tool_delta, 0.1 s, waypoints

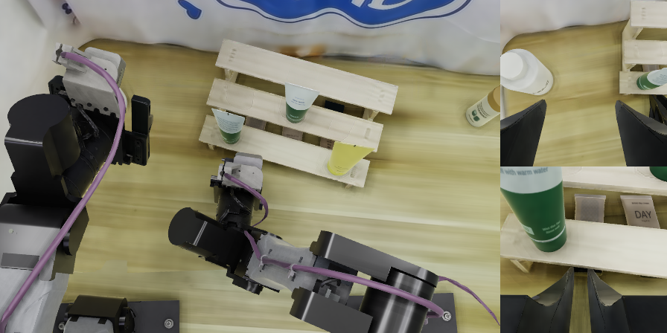R -10 874 193, 14 23 96, 99 1 -15, 13. L -175 682 217, 23 54 81, 96 -1 -27, 70. Camera 905, 0 98 20, 100 0 0

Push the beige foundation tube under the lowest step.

R491503506499497496499 L500500500500500501501
